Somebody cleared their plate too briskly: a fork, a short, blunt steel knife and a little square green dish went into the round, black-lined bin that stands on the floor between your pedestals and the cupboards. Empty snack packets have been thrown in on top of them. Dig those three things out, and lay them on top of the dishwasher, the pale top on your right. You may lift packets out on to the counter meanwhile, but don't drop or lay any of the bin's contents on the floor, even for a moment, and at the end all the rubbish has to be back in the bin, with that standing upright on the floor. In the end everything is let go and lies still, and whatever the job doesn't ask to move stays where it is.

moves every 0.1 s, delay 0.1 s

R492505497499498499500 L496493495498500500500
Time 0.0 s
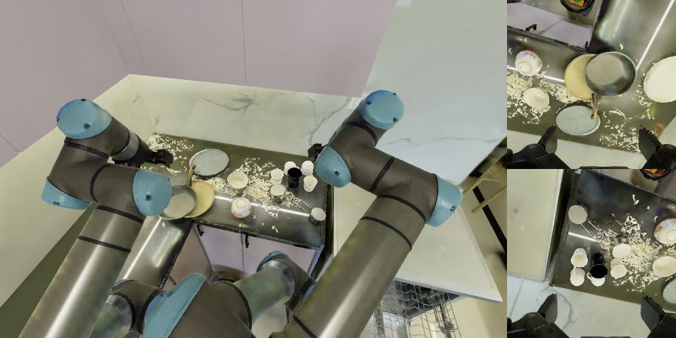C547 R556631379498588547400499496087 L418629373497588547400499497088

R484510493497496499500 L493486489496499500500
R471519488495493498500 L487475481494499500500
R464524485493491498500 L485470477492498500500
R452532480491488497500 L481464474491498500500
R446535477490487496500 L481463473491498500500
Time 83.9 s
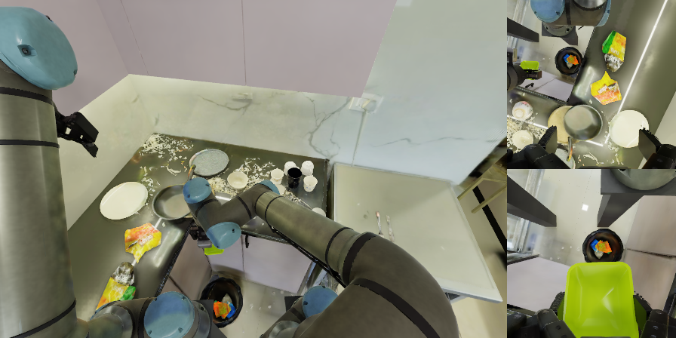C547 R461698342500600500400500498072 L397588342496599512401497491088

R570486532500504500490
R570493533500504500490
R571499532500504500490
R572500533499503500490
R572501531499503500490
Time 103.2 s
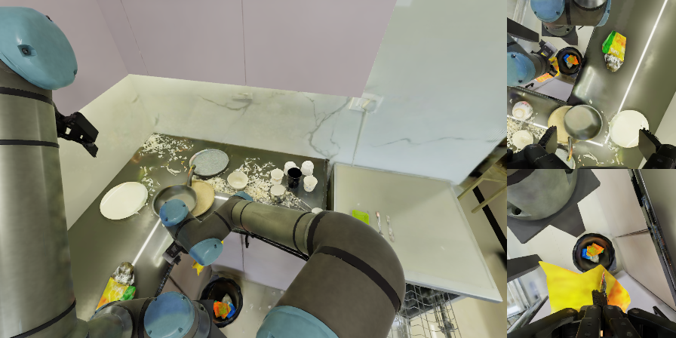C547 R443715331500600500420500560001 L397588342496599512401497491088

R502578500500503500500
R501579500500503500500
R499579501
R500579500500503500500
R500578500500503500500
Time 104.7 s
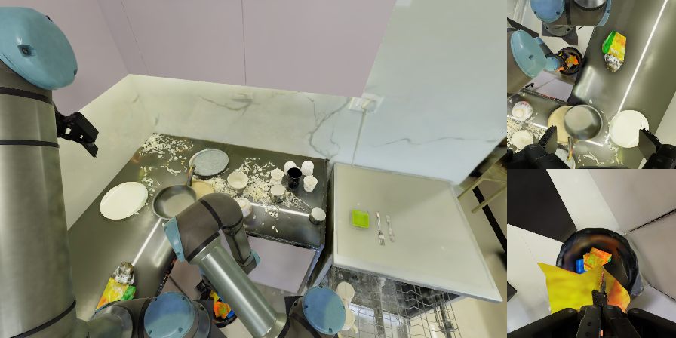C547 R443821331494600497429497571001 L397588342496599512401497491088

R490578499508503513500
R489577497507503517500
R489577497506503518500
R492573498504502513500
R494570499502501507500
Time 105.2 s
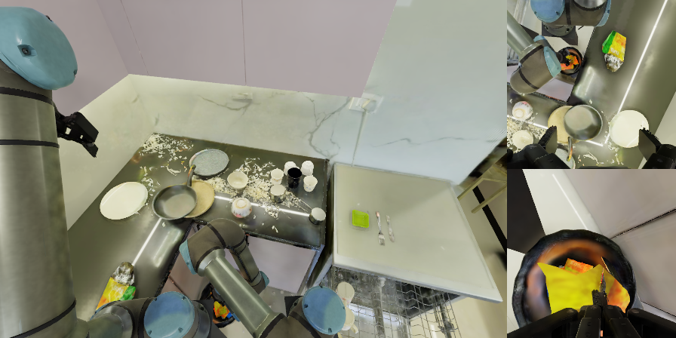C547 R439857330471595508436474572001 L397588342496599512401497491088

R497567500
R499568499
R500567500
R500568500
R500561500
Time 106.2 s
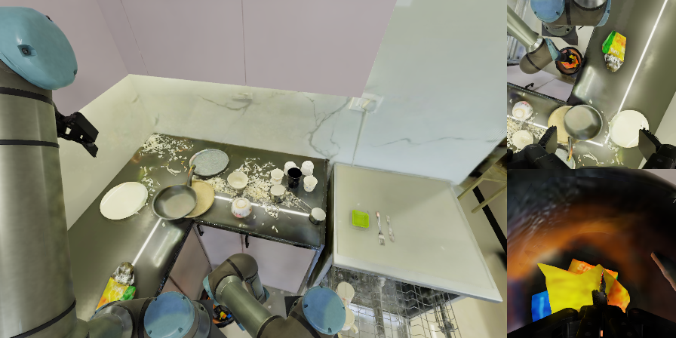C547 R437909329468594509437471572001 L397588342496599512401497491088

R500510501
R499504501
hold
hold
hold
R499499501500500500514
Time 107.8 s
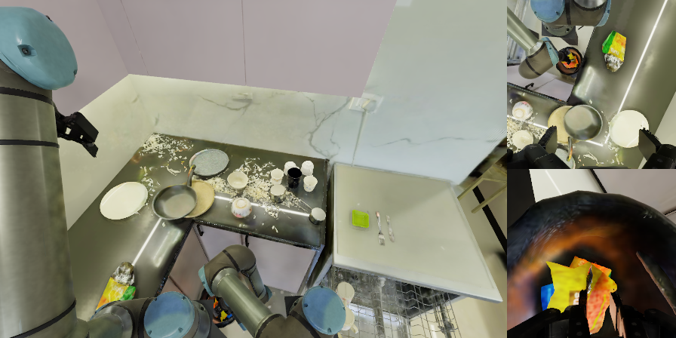C547 R441892328469595510437472573027 L397588342496599512401497491088

R509422505499492491500
R507421508496490490506
R507421510496489490506
R507421509496490489509
R507421509497489488500
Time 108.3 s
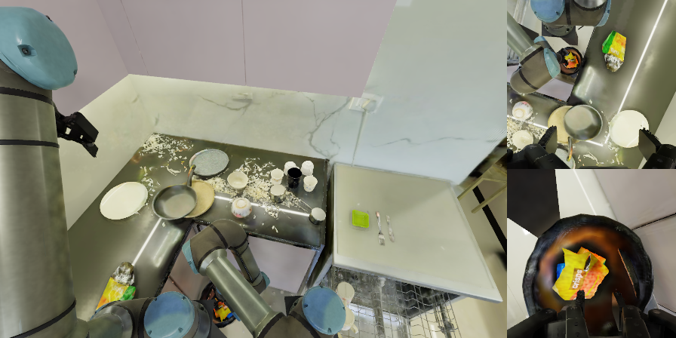C547 R445856330482598505425483564032 L397588342496599512401497491088

R506421508498489488507
R505421507498489488500
R503421505499489491500
R503420504500489494500
R502420503500489498500
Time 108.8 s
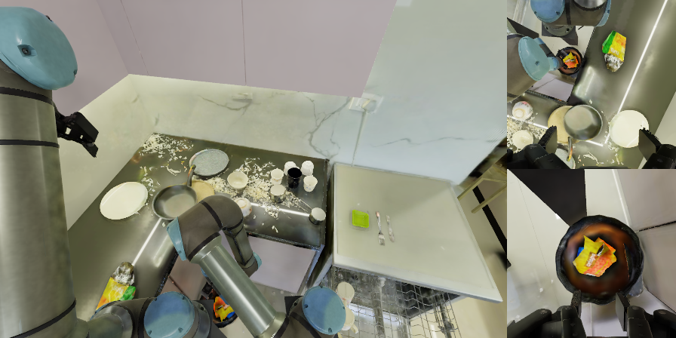C547 R448820333499600500414499551040 L397588342496599512401497491088

R502420503500489500500
R501420502500488500500
R501420501500488500500
R499420501500489500500
R500420500500489501500
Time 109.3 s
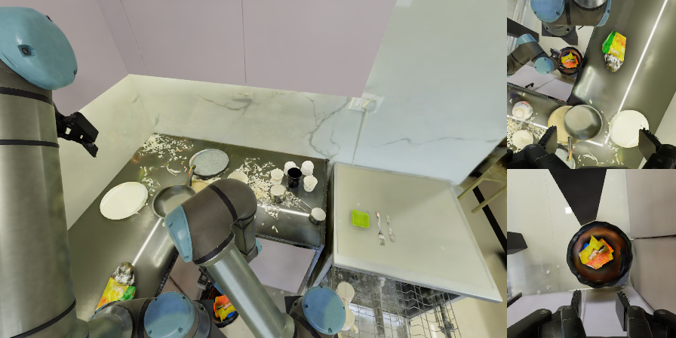C547 R448784334501600500406501535040 L397588342496599512401497491088

R499420501500489501500
R500420501500489500500
R499421501500489500500
R499420500500489500500
R491421500501488501500
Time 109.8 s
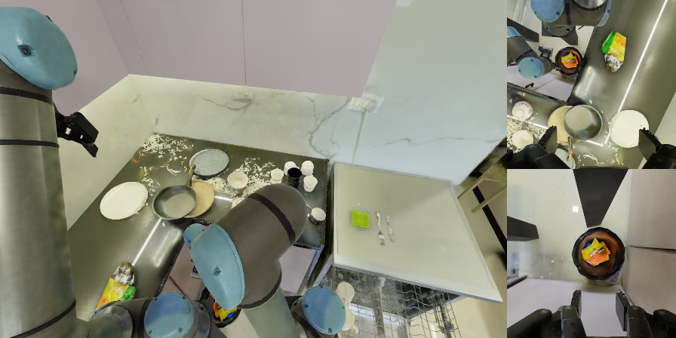C547 R448748334501600500402501518040 L397588342496599512401497491088

R484421499500487500500
R467429497500485507500
R455436496499485514500
R437454494497486526500
R428466493496487531500
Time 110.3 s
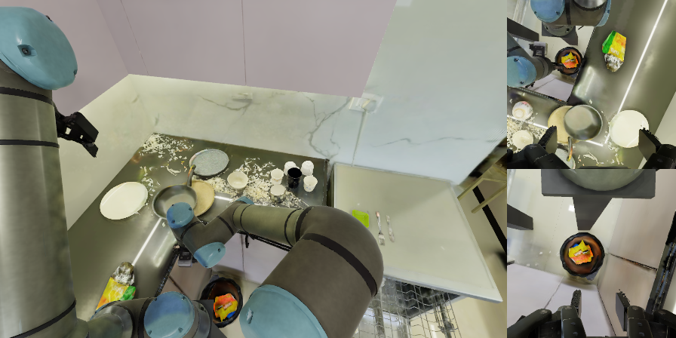C547 R436716333489599498401489497040 L397588342496599512401497491088

R420483493495488533500
R420492492496489531500
R421500493495489530500
R422501492496489530500
R434512495496491523500
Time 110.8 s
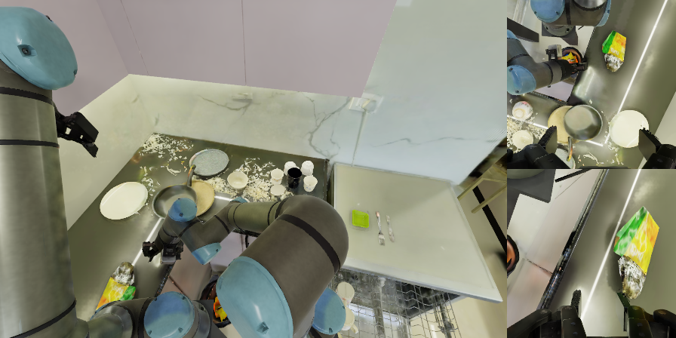C547 R401709329445582485420443482040 L397588342496599512401497491088

R444522497498494516500
R463531501499497507500
R474534502500499503500
R489523502
R495511501
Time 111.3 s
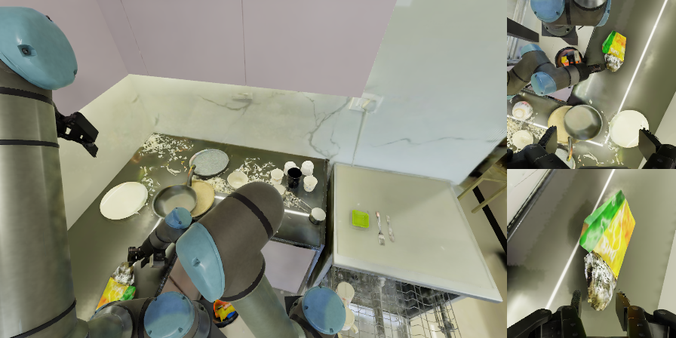C547 R381720328432570479433428479040 L397588342496599512401497491088

hold
hold
R495506499
R491512498
R488516497
R488515497
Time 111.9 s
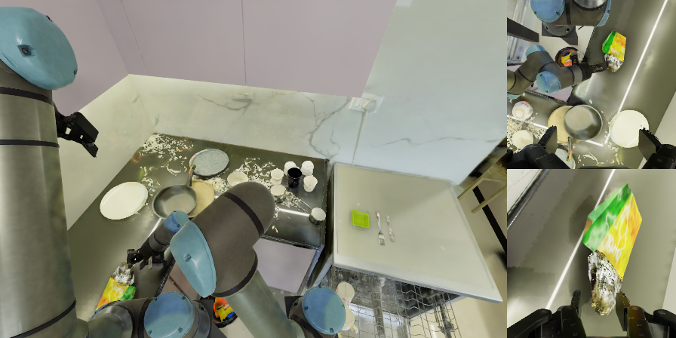C547 R378724328432570479433428479040 L397588342496599512401497491088

R488511496
R487508496
R487505496
R487504496
R488503496
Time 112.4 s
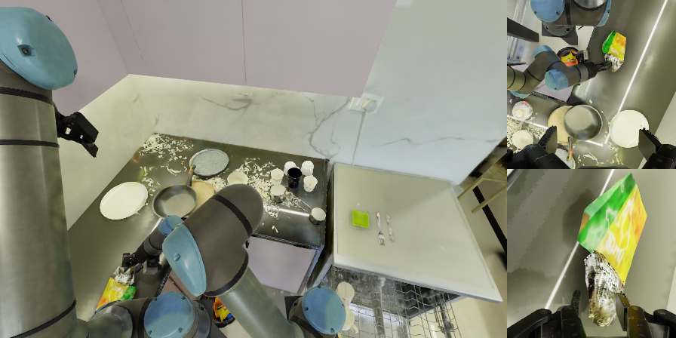C547 R372728326432570479433428479040 L397588342496599512401497491088

R488502496
R489498497499500503500
R490494497498500505500
R492491497497500507500
R493491498498500507500
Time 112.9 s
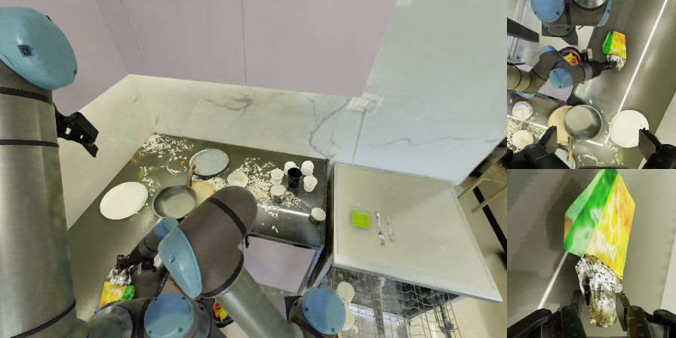C547 R367727324429567478436426480040 L397588342496599512401497491088

R494496499498500507495
R495501499498500507495
R496505499497500507484
R497505499497500507488
R499503500498500506478
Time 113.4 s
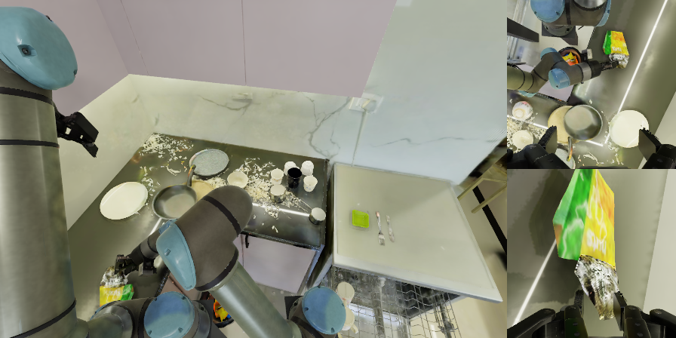C547 R365725323422558475445418482029 L397588342496599512401497491088

R501501501498500505488
R504497502499500505478
R506497502498500504487
R505495501499500503488
R503495501
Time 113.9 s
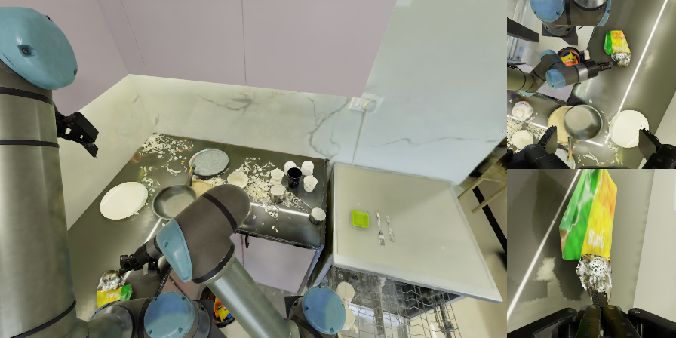C547 R366725324418551474452414484001 L397588342496599512401497491088

R501488500
R501480501
R503473501500500499500
R506472502
R512468505502500494500
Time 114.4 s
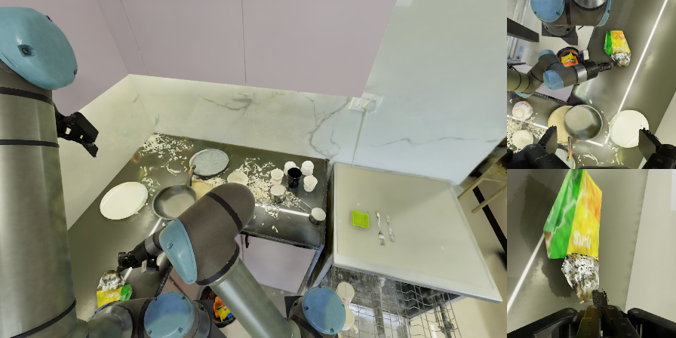C547 R366717324418550474452414485001 L397588342496599512401497491088

R516466507503500489500
R518466508504500487500
R517470508504500489500
R511482506503500494500
R505491503501500497500
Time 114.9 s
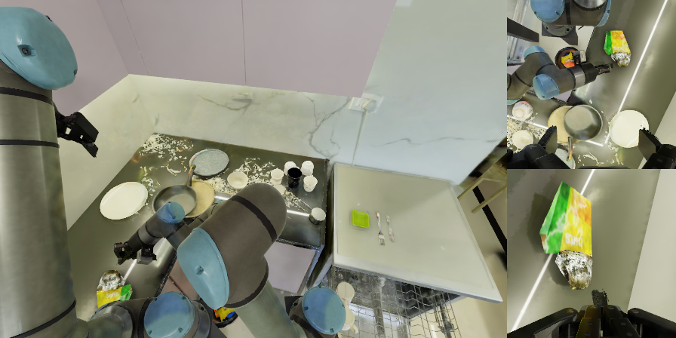C547 R373704327426563476440423481001 L397588342496599512401497491088

hold
hold
hold
hold
R498502492500495498500
R497505482499489495500
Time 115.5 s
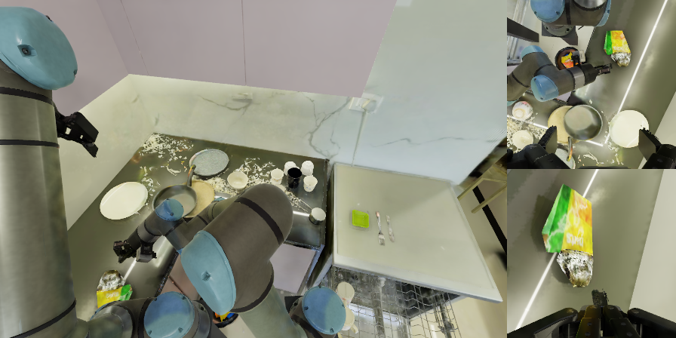C547 R374703327428565476438424481001 L397588342496599512401497491088

R494509465498479491500
R494512456497474488500
R492514448496469486500
R493517446496468484500
R493517451496469485500
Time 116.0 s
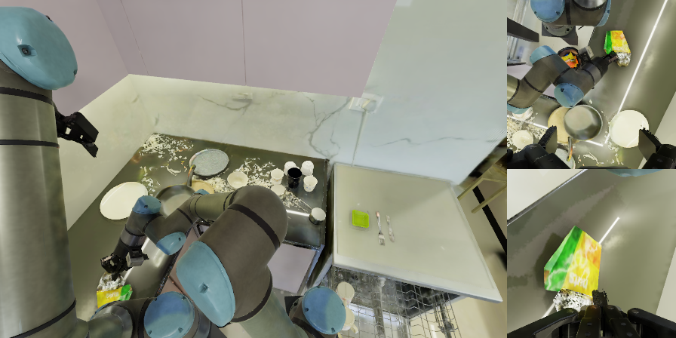C547 R371707310452573452437433461001 L397588342496599512401497491088

R495517457496471486500
R496518468497481491500
R496518474499490495500
R497522480
R496524483
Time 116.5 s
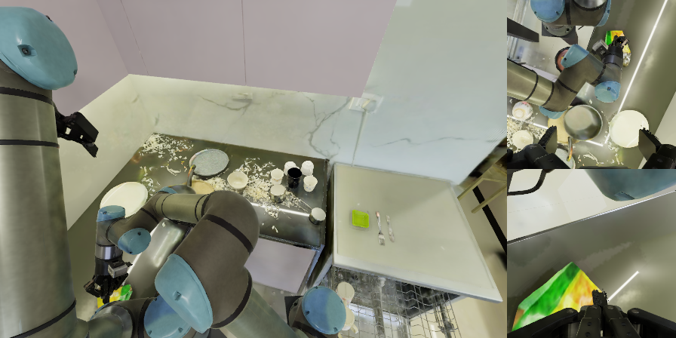C547 R369714294482576438442441444001 L397588342496599512401497491087

R498524487
R499520490
R501516493
R501515494
R501515494
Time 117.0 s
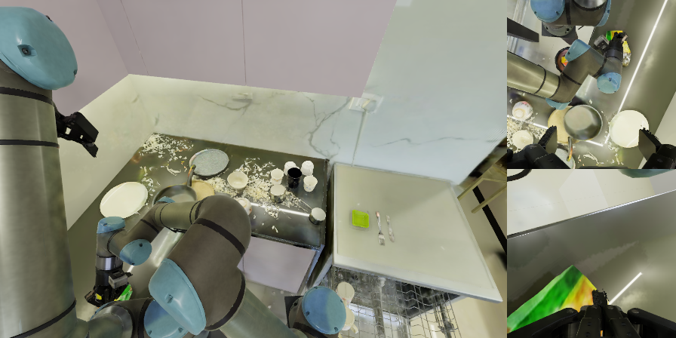C547 R368722290482576438442441444001 L397588342496599512401497491087

R501515494
R502515494
R502514495
R501510496
R501506498
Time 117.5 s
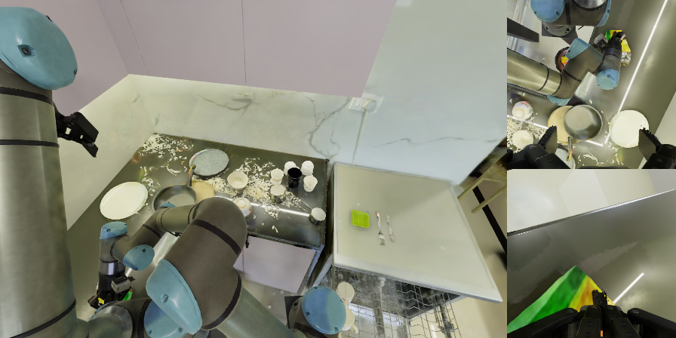C547 R368728288482576438442441444001 L397588342496599512401497491087

R502494502499500500514
R502484505
R502471512500500500511
R501464517
R499468529500499504507
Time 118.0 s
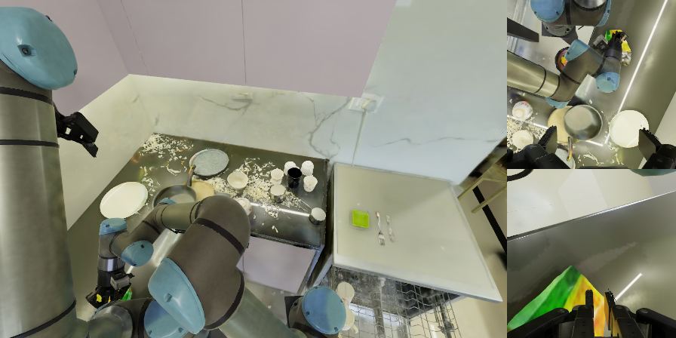C547 R369722290482576438442441444013 L397588342496599512401497491087

R497475536499498508509
R492489547498496513519
R490498551498495515510
R489506554498495516518
R490508552498496515509
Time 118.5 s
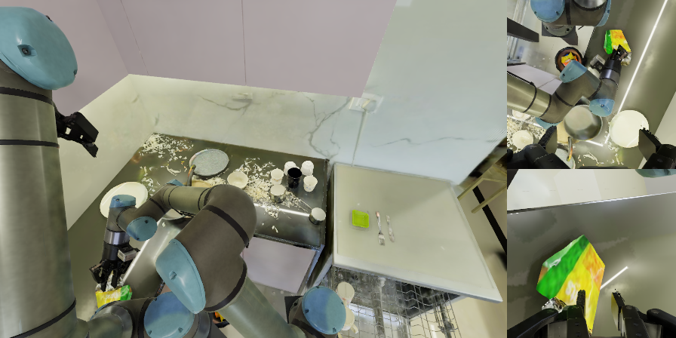C547 R366714309473571435455431443031 L397588342496599512401497491087

R491507545498496513514
R492507539498496511507
R496505522499498506506
R499503509
hold
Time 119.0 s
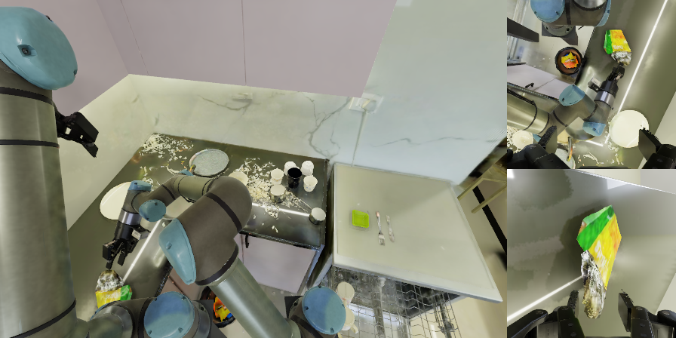C547 R362716326465564432471423443045 L397588342496599512401497491087

hold
hold
R497508497
R494516495
R491523489
R490524486
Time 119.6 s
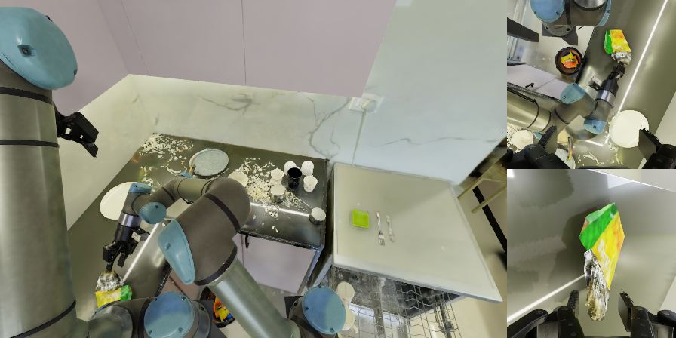C547 R361720325465564432470424443045 L397588342496599512401497491087

R491520484
R493516486
R495511489
R496510491
R498507495500499500460
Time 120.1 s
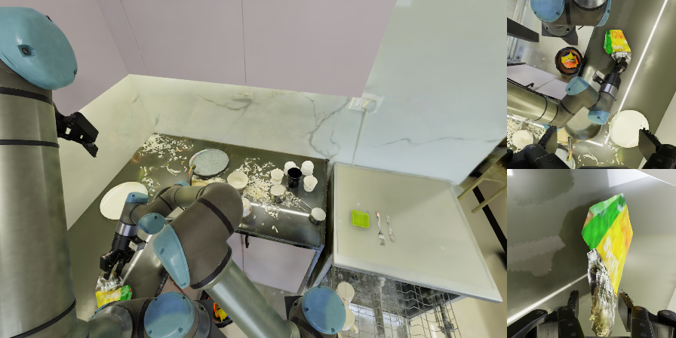C547 R358726320465564432471424443045 L397588342496599512401497491087

R500504497500499500460
R501502499500500500460
R500502499500500500473
R500502499500500500481
R500501499500500500484
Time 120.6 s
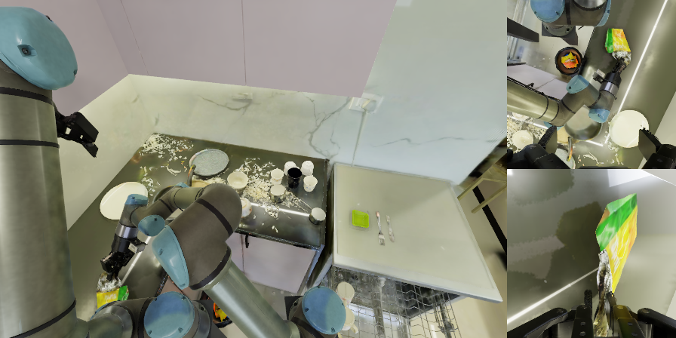C547 R357727319465564432471424442016 L397588342496599512401497491087

R501502499499500499485
R501502499499500499485
R501493499
R501486500
R503474499
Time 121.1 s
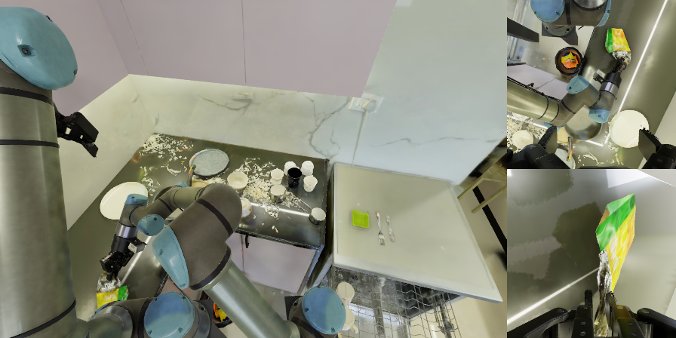C547 R357726318465564432471423443015 L397588342496599512401497491087

R504468499501500500486
R510463498501500500487
R515463497500500500489
R518466496500500500491
R517470496500500500492
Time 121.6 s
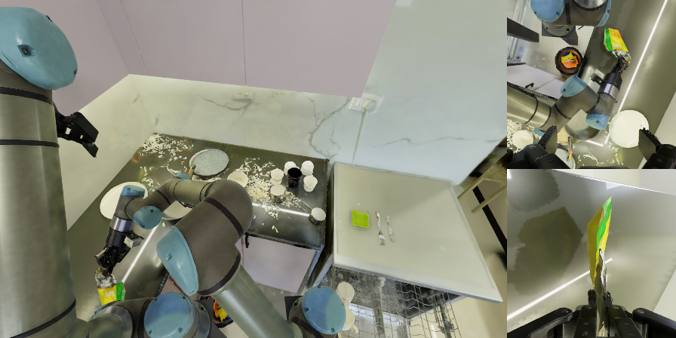C547 R361711317465564432471424443009 L397588342496599512401497491087

R511483497500500500492
R505493499
hold
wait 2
R506497508503501498492
R513494516506503496492
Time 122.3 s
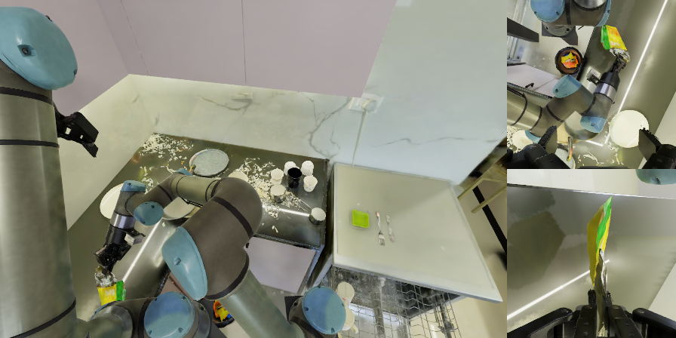C547 R365705317465565432471424442009 L397588342496599512401497491087

R525487529512506492492
R531483536515508491492
R546478540519510488492
R556477539521510486492
R569477529519511485492
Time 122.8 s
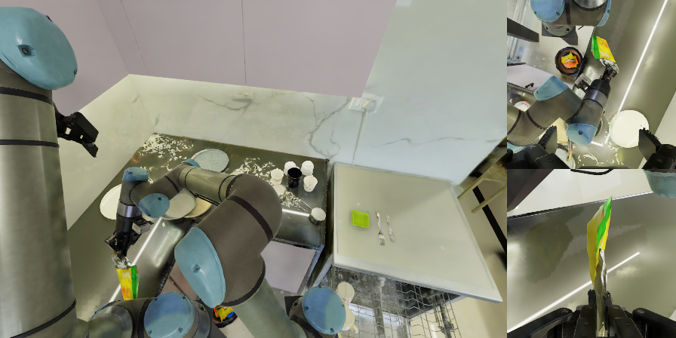C547 R378699330469581451455442432009 L397588342496599512401497491087

R573480520517510486492
R577482510515510487492
R577482508515510487492
R578489507516511486492
R579496507516512484492
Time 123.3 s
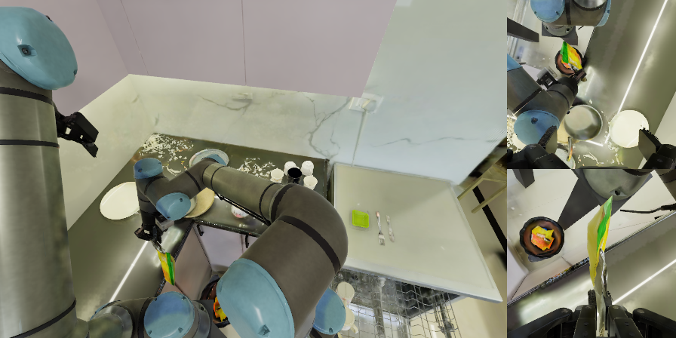C547 R412690338483596479434473430009 L397588342496599512401497491087

R573517507515513485492
R567533507513515487492
R549556505508515492492
R535565504504515496492
R518575502500513500492
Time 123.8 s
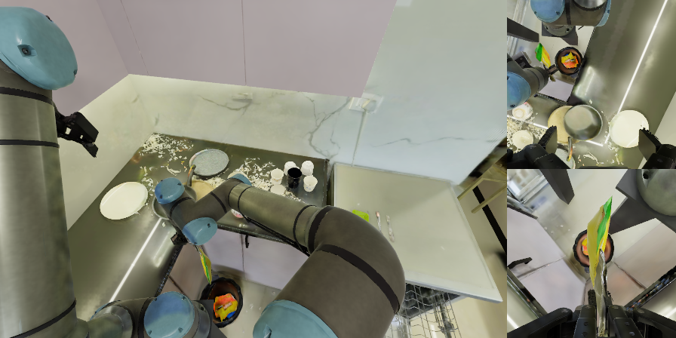C547 R441703341500600500418500443009 L397588342496599512401497491087

R511578501500512500492
R504579501500511500492
R503579501500511500492
R504579501500511500492
R504579500500511500492
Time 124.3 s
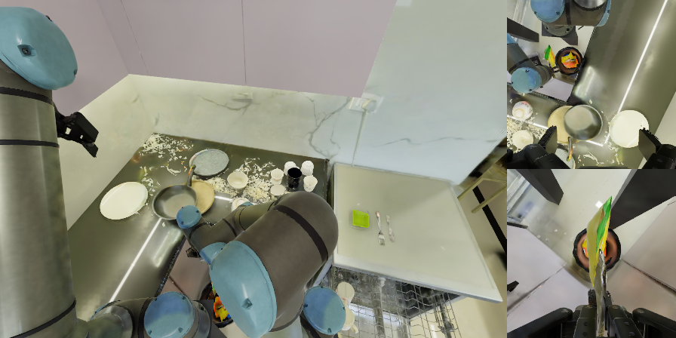C547 R445738342500600500409500460009 L397588342496599512401497491087

R504579500500511500492
R504579501500511499492
R504580501499511499492
R503580501500511500492
R503579501500511500492
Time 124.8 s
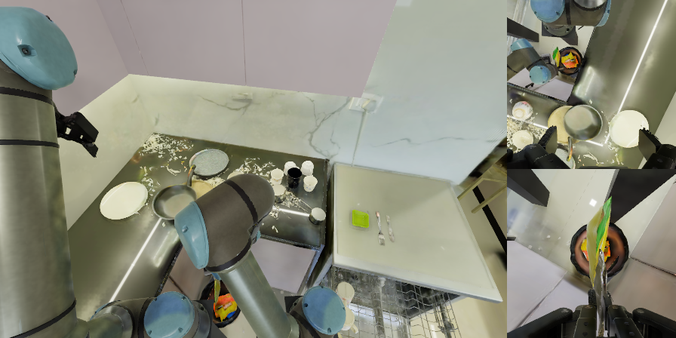C547 R446774343500600500403500476009 L397588342496599512401497491087

R503579501500511500492
R503579501500512500492
R503580501500513500492
R501579501504512503492
R500579501507511506492
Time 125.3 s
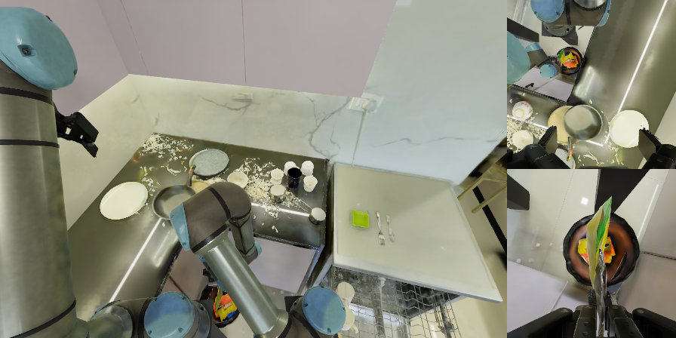C547 R447810343499600501400499494009 L397588342496599512401497491087

R500579501515510513492
R498579501520510517492
R497577500525509520492
R496576500525509520492
R498572499516506512492
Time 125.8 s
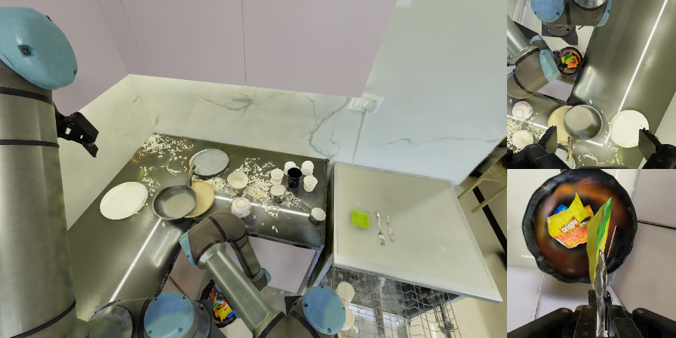C547 R446845344478593529403476506009 L397588342496599512401497491087

R500571499506503505492
R500568499
R500569499
R500562499
R500556499
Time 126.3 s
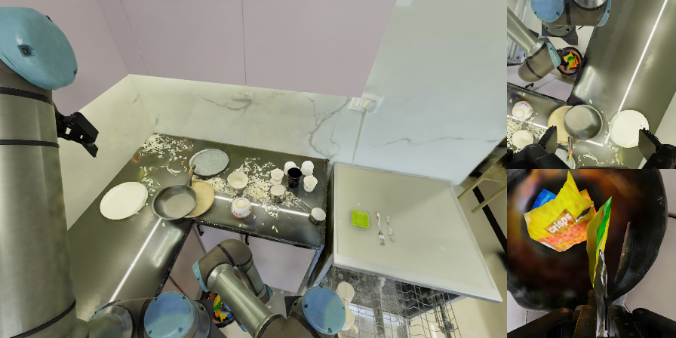C547 R446876344473588538406467507009 L397588342496599512401497491087

R501544498
R501536499
R501525499
R500520499
R500511499
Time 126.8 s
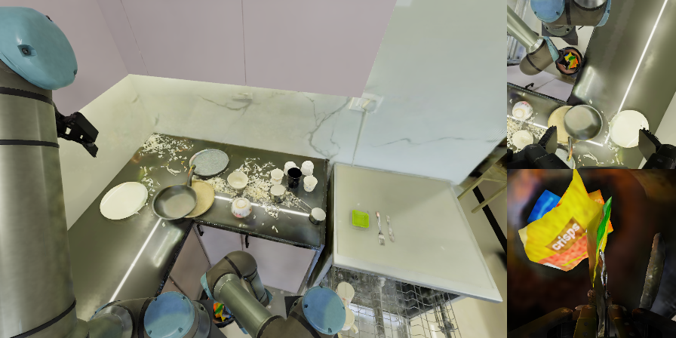C547 R446894344473588538406467507009 L397588342496599512401497491087

R501505499
hold
hold
hold
R501500500500500500514
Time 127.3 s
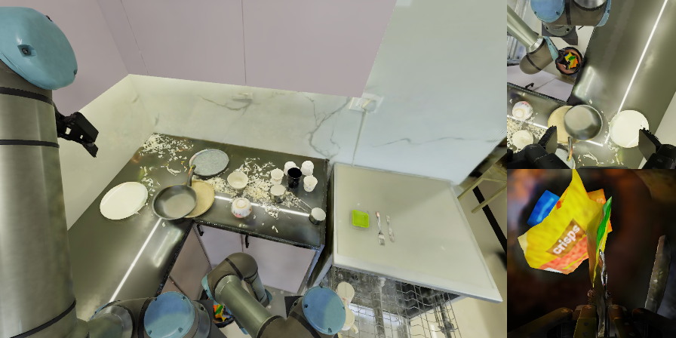C547 R446896344473588538406467507009 L397588342496599512401497491087

R501500500500500500513
R500499500500500500527
R500499499500500500518
R502491495500500500513
R504482493
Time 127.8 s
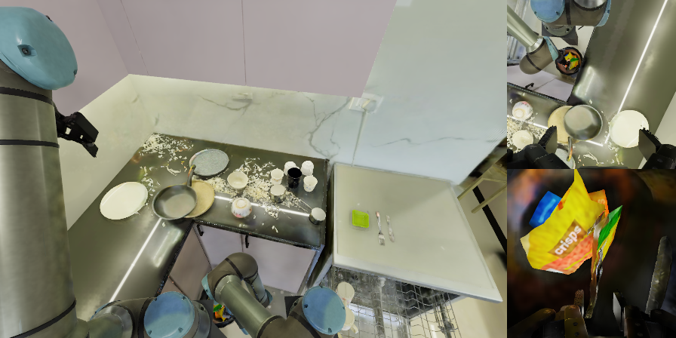C547 R446896343473588538406468508035 L397588342496599512401497491087

R507467488500500501500
R508459487
R506444487495500497512
R503437490490500493512
R498428494486500490524
